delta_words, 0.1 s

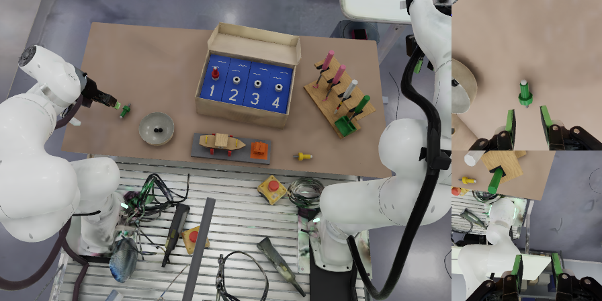R 541 771 554, 8 87 -48, 98 2 20, 41. L -385 1084 609, 40 91 10, -85 32 42, 34. Camera 1162, 1 93 37, 100 -1 0

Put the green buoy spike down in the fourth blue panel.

R right 0 tipaway 0 close 1 L right 7 down 18 near 2 close 1
